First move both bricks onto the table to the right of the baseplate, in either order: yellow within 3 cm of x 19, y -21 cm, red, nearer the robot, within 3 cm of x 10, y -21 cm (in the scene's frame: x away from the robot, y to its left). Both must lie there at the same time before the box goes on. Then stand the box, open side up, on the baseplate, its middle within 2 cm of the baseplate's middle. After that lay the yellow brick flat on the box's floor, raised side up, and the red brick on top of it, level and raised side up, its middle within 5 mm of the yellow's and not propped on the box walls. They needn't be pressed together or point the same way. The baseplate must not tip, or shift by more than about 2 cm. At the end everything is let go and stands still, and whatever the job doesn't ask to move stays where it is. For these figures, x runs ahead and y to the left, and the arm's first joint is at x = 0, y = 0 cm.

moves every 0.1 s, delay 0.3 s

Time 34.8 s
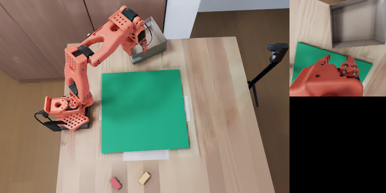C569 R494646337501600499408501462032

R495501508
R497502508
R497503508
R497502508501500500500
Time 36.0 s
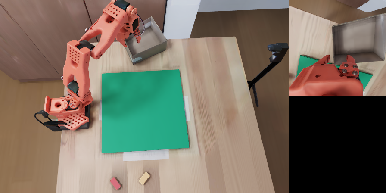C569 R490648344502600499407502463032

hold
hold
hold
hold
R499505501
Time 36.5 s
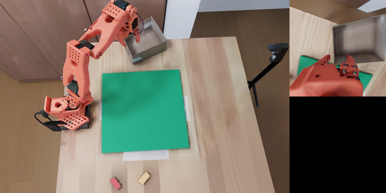C569 R490648344502600499407502462032

R498511501
R498515500
R499516500499500501500
R499515500
R499515500
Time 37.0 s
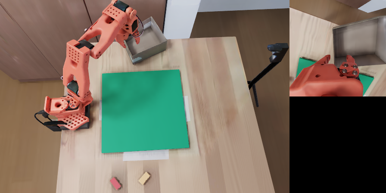C569 R490651345502600499407501462032

R500513499498500501491
R502508500498500501491
R502503500500500500471
R502500500501500500475
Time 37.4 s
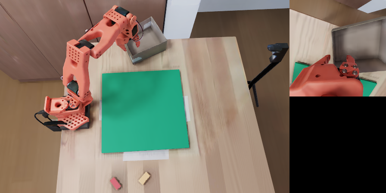C569 R490657345502600499407501462029

R501500500500500500487
hold
hold
hold
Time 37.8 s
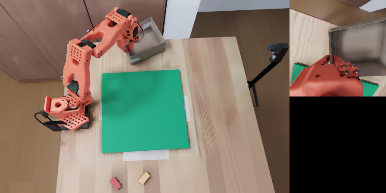C569 R490658345501600499407501462003

R501494499
R501487499
R500485501
R501485502
R501489501
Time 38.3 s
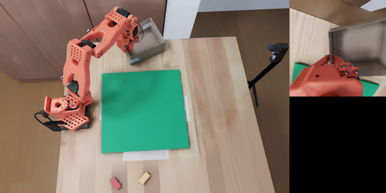C569 R489657344500600497407499462003

R501495501
R501498501
R501498501
R501498501
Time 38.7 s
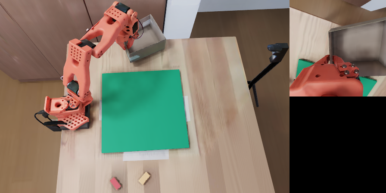C569 R489653345500600497407499462003

R501497501
hold
hold
hold
R503499493500506500498
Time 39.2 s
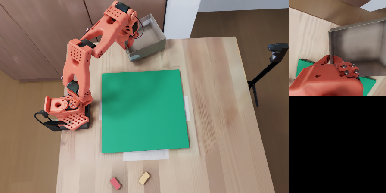C569 R490653345501600497407499462003

R505500487500512500498
R506501482500516500498
R506501481500517500498
R506501480500518500498
R505502480500518500498
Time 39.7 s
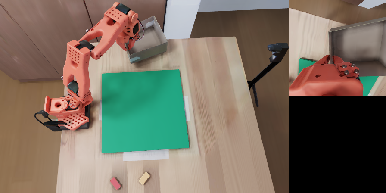C569 R491652341501600498403500474003

R504501480500518500498
R503501480500518501498
R503501480500519501498
R502501480500519500498
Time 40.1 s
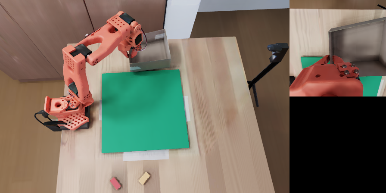C569 R493652333501600498400501500003

R501501481500519500498
R500501480500519501498
R499501481500519500498
R499501481500519500498
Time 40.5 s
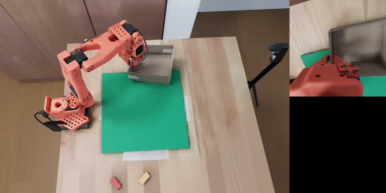C569 R494651326500600498403501523003

R498501482500518501498
R497501482500519500498
R496501482500519500498
R496501483500518501498
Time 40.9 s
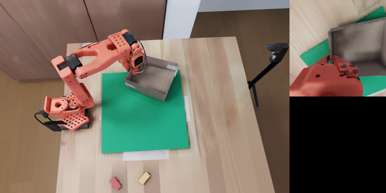C569 R494651319500600498412500548003

R495502484500518500498
R494503484500519500498
R494504484500517501498
R493505484500515501498
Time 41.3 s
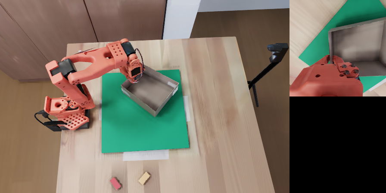C569 R492651311499600499431500572003

R494510489500509500498
R496514493500503500498
R497510496
R498506498
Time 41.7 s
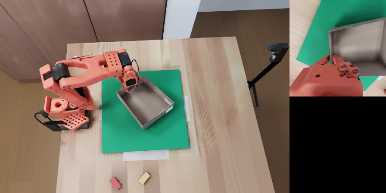C569 R491652305499600499445500584003

R500503499500501501520
R499502499500501501520
R499502499500501501516
R499502499
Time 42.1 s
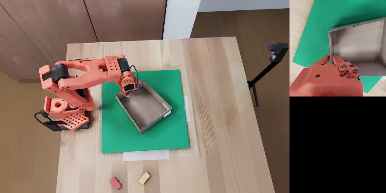C569 R490655304500600499447500585006

hold
hold
hold
R499494501
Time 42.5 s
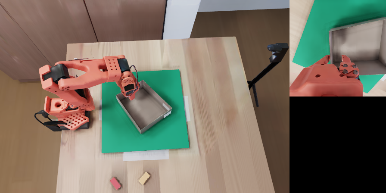C569 R490655304500600499448500585022

R498486502
R498482503
R500481503
R500481502
R501481502
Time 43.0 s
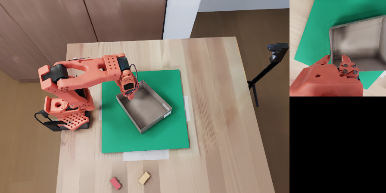C569 R489652304498600499448500586022

R501489502
R500496502
hold
hold
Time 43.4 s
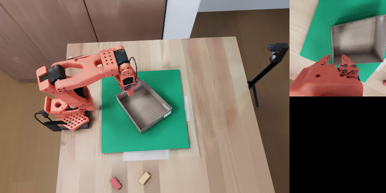C569 R489645304498600499449500586022

R506499493500499500500
R512498486500498499500
R514498480500497500500
R514500478500496501500
R514500476500496501500
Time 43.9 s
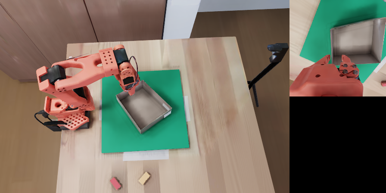C569 R492645302501600500447500585022

R512500474500496501500
R510501472500496500505
R510501471500496500505
R508502470500496501505
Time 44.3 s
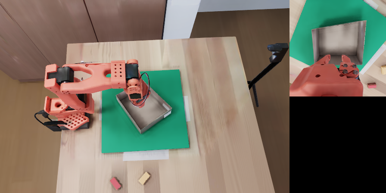C569 R498644292500600500442500581022

R507503469500496501500
R504504467500496501500
R503505467500496500500
R501506467500496501500
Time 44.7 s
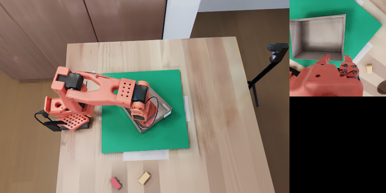C569 R502645280500600500437500578027

R501507468500496501500
R499507471500497500505
R498508473500497500505
R498509475500497500500
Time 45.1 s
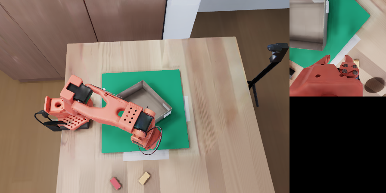C569 R503647266500600500432500573028

R498509478500497500500
R498508480
R498508482500498501500
R498511484501497501500
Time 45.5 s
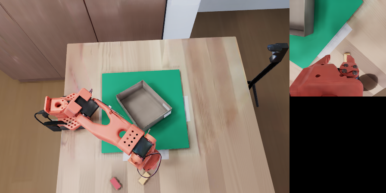C569 R502651256500600500429500570032

R498514484
R498520487500498500500
R497524491
R498517496
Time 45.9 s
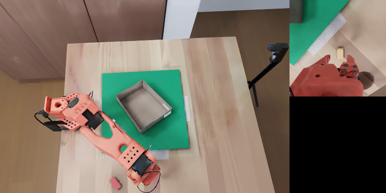C569 R502655248500600500427500568032

R497515499
R499517500
R498514501
R498507501
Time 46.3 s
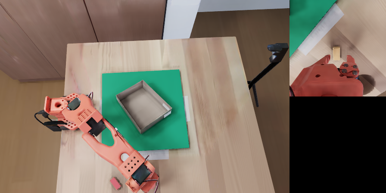C569 R502661246502600499426502567032

R498505500
R498505501501499501468
R498503501501500501468
R498503501501500501480
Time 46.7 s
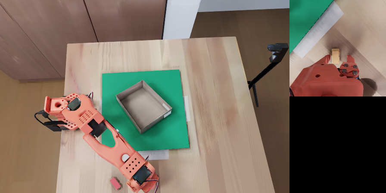C569 R502665246501600499426501567032

R498503500501500501486
R498503500501500501486
R498503500501500501486
R499496500
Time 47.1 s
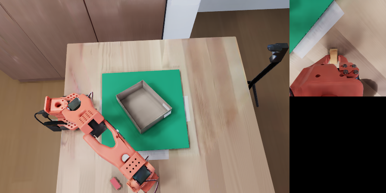C569 R502665246501600499426501567014

R499489500
R500485500
R502483499
R502489499
R501494499
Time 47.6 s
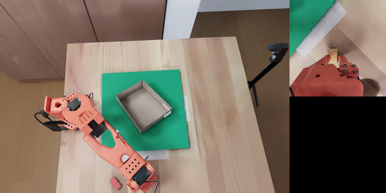C569 R501663246498600502426497567014

R502494499
R502495499
R502495499
R502495499
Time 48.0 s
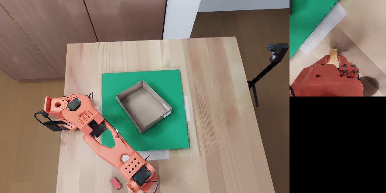C569 R501662247498600502426497567014

R501497499
hold
hold
hold
hold
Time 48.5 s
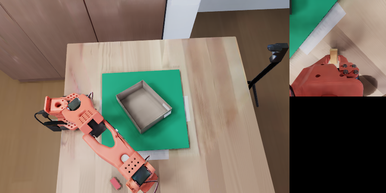C569 R501661246498600502426498567014

hold
R503491509500505500490
R505483517500510500490
R505481524500512500490
R505483529501513501490
R505484531501513501490
R505485532501513501490
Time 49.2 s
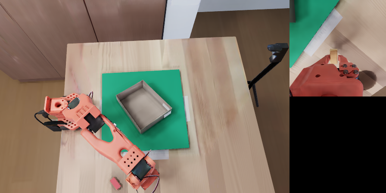C569 R503654250501600499435501576014

R503491523501509501490
R501494525501510501490
R501492532501514501490
R502494527501509502490
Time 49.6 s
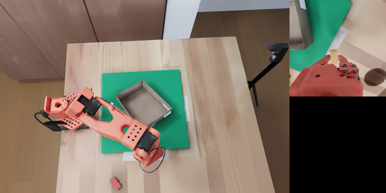C569 R505648261501600499448501586014

R499498525501510502490
R499498532500514501490
R499499524500508501490
R497501523500509501490
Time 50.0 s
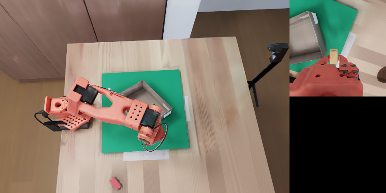C569 R505644273500600500466500594014

R494500531500515500490
R497501522500508500490
R495503517500507500490
R493504522500510500490
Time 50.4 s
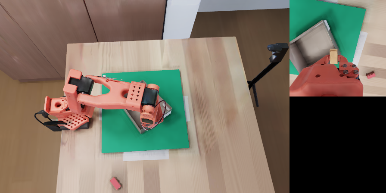C569 R504643285499600500483500599014

R494504520500507501490
R496508512500503501490
R497511508
R496511507
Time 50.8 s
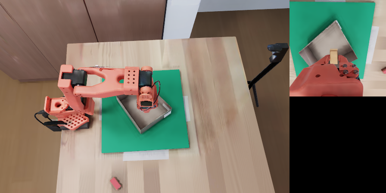C569 R502644292499600500494500600014

R498510505
R499510503
R499509502
R499509502
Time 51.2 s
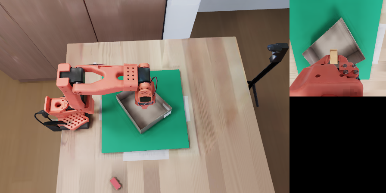C569 R501648294499600500495500600014

R499509502
R499508501
R498506501
R498504501
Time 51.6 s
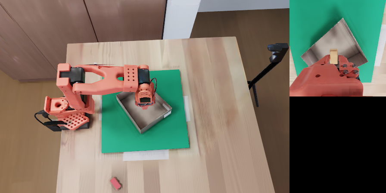C569 R501650294501600500495500600014

R499502502
R499502502
R499502501
R499502501
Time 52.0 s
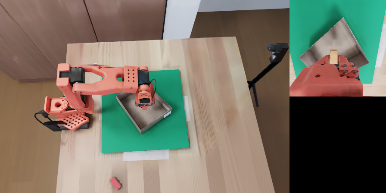C569 R501651294500600500495500600014

hold
R500508501
R500515500
R498516500
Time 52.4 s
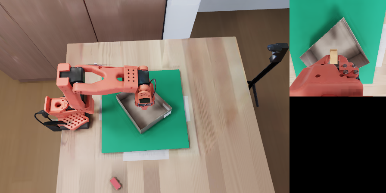C569 R501651295500600500495500600014

R498513500
R499511500
R499507500
R499506500
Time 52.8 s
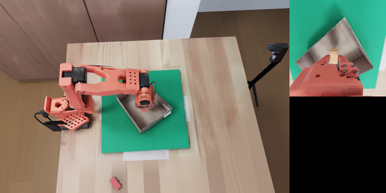C569 R501656295501600500495500600014

R499507500
R499507500
R499507500
R499506500
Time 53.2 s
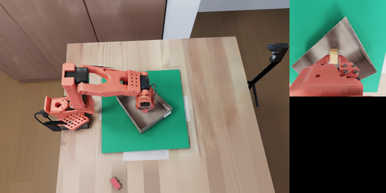C569 R501659295501600500495501600014

R499504500
R499503500
R499502500
hold
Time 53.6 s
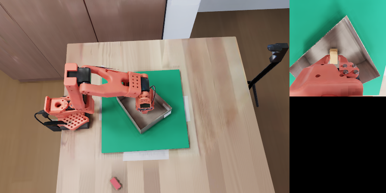C569 R501661295501600499495501600014

hold
hold
R500501500500500500514
R500501500500500500511
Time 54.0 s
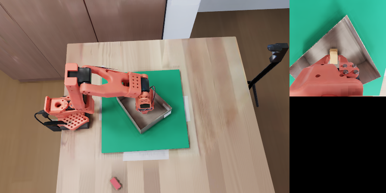C569 R501662295500600499495501600014

R500500500500500500509
hold
hold
hold
hold
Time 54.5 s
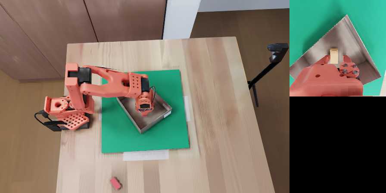C569 R501662295500600499495501600024

R500492501
R500484503
R500479502500503500500
R502476501500506499500
R502477500500508498500
R502477499500507498500
R500477495500507499500
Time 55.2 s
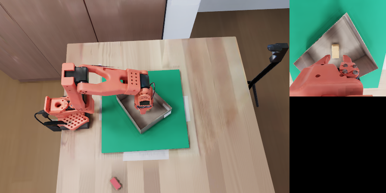C569 R500657295497600499498501600024

R499477490500509499500
R496484480500511498500
R493492472500512498500
R490497471500512499505
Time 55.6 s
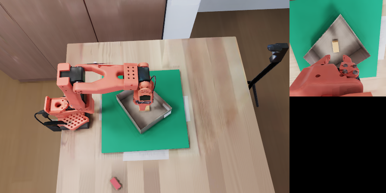C569 R499647294497600499509501600024

R489500472500511501505
R489502472500511501505
R489502473500511500500
R489503473500511500500
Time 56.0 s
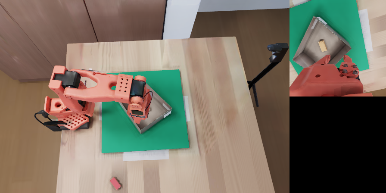C569 R497645283499600500527500596028

R490505472500511499500
R490507472500511499500
R489508471500511500500
R488509470501511501505
